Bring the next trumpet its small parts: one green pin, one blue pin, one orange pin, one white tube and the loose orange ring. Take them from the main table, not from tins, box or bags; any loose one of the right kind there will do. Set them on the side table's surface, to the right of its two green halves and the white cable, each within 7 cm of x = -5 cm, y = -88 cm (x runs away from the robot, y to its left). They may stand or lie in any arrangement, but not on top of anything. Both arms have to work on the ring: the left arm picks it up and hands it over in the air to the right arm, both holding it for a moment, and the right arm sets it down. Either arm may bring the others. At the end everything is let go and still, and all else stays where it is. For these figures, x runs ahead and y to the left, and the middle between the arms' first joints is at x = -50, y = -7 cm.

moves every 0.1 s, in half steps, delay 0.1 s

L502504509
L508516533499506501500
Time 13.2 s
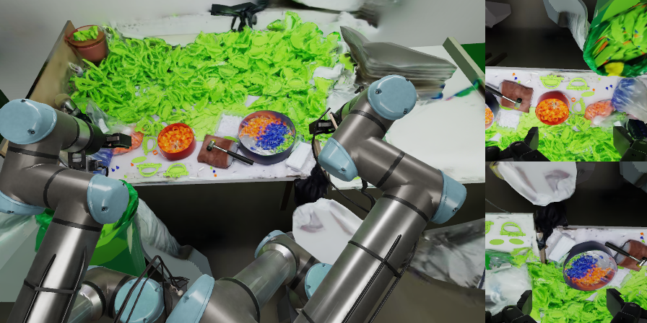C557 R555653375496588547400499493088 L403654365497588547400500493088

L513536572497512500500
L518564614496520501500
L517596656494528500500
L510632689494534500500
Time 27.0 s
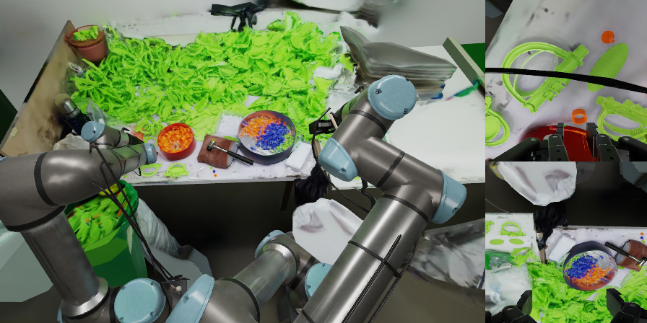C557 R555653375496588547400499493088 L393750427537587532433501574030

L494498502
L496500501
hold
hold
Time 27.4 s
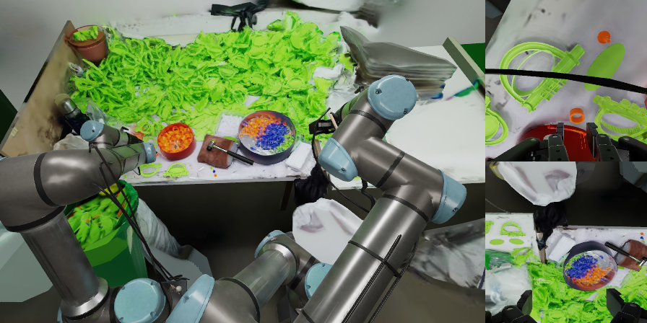C557 R555653375496588547400499493088 L392750427537587532433501574030

hold
L501510504
L504518510503500500500
L505526512
L508532515
L509532510
L508532509
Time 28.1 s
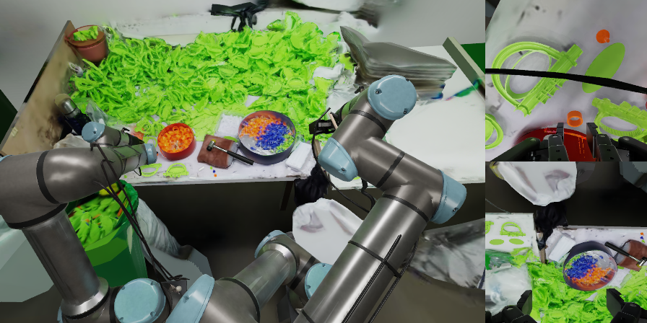C557 R555653375496588547400499493088 L392752429537587533433500574030

L508526506
L507522505
L505516503
L504512502
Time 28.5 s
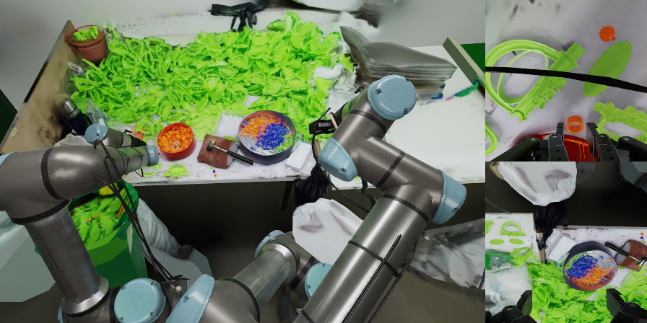C557 R555653375496588547400499493088 L393755429537587533433500574030

L504508502500500500470
L503504500500500500470
L503504500500500500470
hold
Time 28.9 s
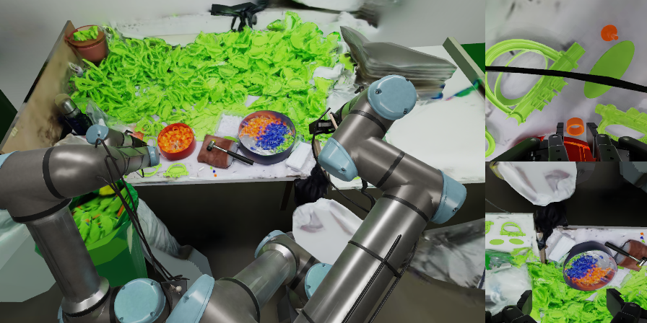C557 R555653375496588547400499493088 L393756430537587533433500574025

L503502500500500500481
L501502499500500500481
L501502499500500500481
hold
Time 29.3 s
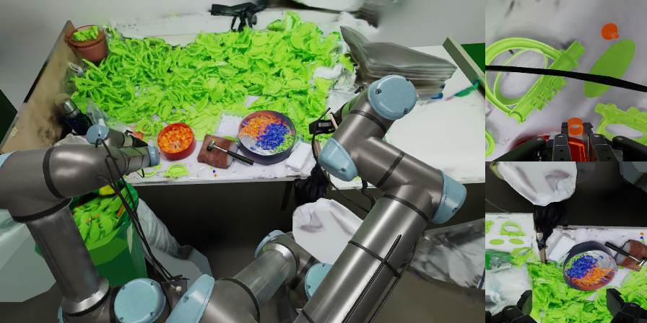C557 R555653375496588547400499493088 L393756430537586534433500574020

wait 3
L499492499
L499484499
L499466499
L500448500
L500430500486494493490
